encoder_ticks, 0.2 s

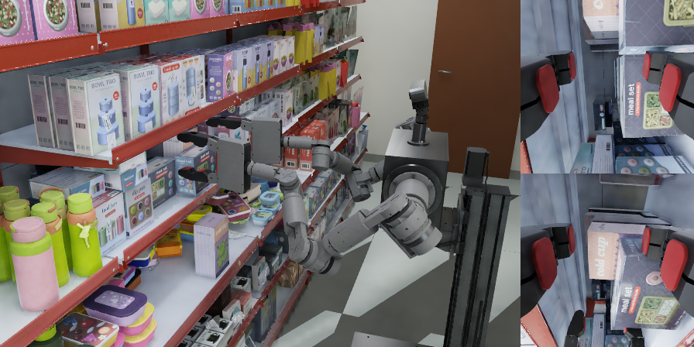R joints 149 -94 37 85 -26 -67 -34, 874 -193 181, 100 6 -1, -1 -2 -100, 106. L joints -134 -101 150 -82 39 56 28, 891 29 180, 96 -28 0, 2 8 -100, 106. Torso joints 547. Base. Camera 58 1698 774, 29 -89 -34, -95 -31 0
3740,980,2467,3014,1751,1281,1660,106,520,901,3757,1111,2493,2682,2366,106,547,0,0,2048

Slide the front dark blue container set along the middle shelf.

3746,969,2461,2996,1748,1286,1666,106,528,913,3747,1093,2491,2678,2377,106,547,0,0,2048
